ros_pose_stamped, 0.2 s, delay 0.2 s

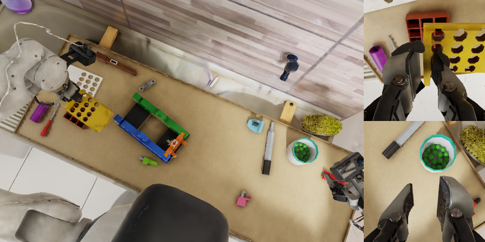R 386 -329 208, 36 55 -75, 84 -54 2, 26. L 310 392 147, 1 -1 -100, -19 -98 1, 8. Camera 189 1 1060, 19 8 -98, 40 -91 0
right_pose: {position: {x: 0.3862, y: -0.3295, z: 0.2079}, orientation: {x: -0.821, y: -0.452, z: -0.311, w: 0.162}}
right_gripper: {position: 0.0265}
left_pose: {position: {x: 0.3096, y: 0.3922, z: 0.1470}, orientation: {x: 0.995, y: -0.096, z: 0.004, w: 0.003}}
left_gripper: {position: 0.0079}

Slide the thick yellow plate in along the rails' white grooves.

right_pose: {position: {x: 0.3862, y: -0.3294, z: 0.2077}, orientation: {x: -0.821, y: -0.451, z: -0.310, w: 0.162}}
right_gripper: {position: 0.0271}
left_pose: {position: {x: 0.3668, y: 0.4043, z: 0.1258}, orientation: {x: 0.993, y: -0.121, z: 0.000, w: 0.001}}
left_gripper: {position: 0.0000}
